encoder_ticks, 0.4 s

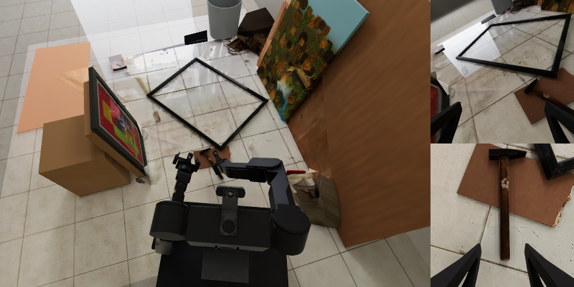R joints -55 3 111 -63 -88 -32 22, 462 57 125, 39 27 -88, 56 -83 0, 51. L joints -5 -12 -4 105 -7 -3 -32, 442 231 290, 93 0 -37, -13 -94 -31, 99. Camera -151 33 1485, 50 3 -87, 6 -100 -1
1419,2078,3306,1334,1050,1685,2301,51,1995,1915,2005,3244,1972,2017,1678,99

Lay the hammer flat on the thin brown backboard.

1418,2080,3306,1338,1048,1690,2305,52,1995,1915,2005,3244,1972,2017,1678,99
